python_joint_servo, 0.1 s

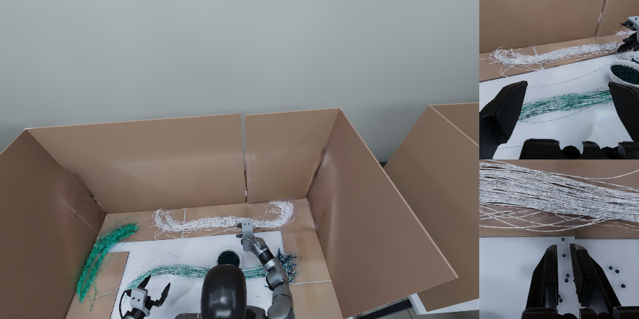R joints -64 -15 27 30 67 49 -41, 400 -62 33, 62 3 -78, 5 -100 0, 12. L joints 11 19 78 -40 -23 49 -82, 156 288 179, 91 -33 -26, -33 -94 4, 82. Camera -67 -36 1089, 68 0 -73, -2 -100 -2
right.servo_j([-1.117, -0.267, 0.472, 0.528, 1.173, 0.855, -0.709])
right.gripper.move(0.012)
left.servo_j([0.197, 0.325, 1.357, -0.694, -0.402, 0.859, -1.428])
left.gripper.move(0.082)

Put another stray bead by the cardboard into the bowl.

right.servo_j([-1.144, -0.235, 0.509, 0.659, 1.111, 0.781, -0.614])
